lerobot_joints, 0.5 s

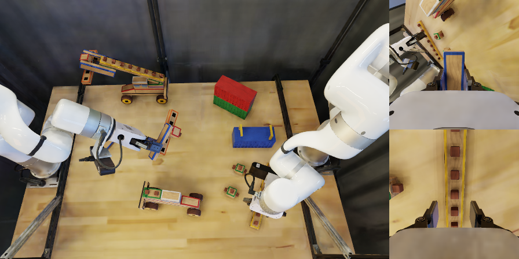R joints 169 2 -127 25 3 27 153, -222 -286 46, 1 -1 -100, -40 -92 1, 49. L joints -20 -19 9 19 -25 -12 149, -33 67 232, -7 -73 -68, 65 49 -59, 31. Camera -350 -63 988, 44 0 -90, -4 -100 -2
{"right_j1.pos": 169.0, "right_j2.pos": 2.3, "right_j3.pos": -127.4, "right_j4.pos": 24.7, "right_j5.pos": 2.6, "right_j6.pos": 27.3, "right_j7.pos": 152.7, "right_grip.pos": 55, "left_j1.pos": -20.4, "left_j2.pos": -19.3, "left_j3.pos": 9.3, "left_j4.pos": 19.3, "left_j5.pos": -24.6, "left_j6.pos": -11.9, "left_j7.pos": 148.8, "left_grip.pos": 35}

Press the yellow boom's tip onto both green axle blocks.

{"right_j1.pos": 168.9, "right_j2.pos": 2.3, "right_j3.pos": -127.4, "right_j4.pos": 24.7, "right_j5.pos": 2.6, "right_j6.pos": 27.3, "right_j7.pos": 152.6, "right_grip.pos": 56, "left_j1.pos": -56.9, "left_j2.pos": -14.5, "left_j3.pos": 46.3, "left_j4.pos": 10.1, "left_j5.pos": -10.8, "left_j6.pos": -46.1, "left_j7.pos": 94.2, "left_grip.pos": 24}
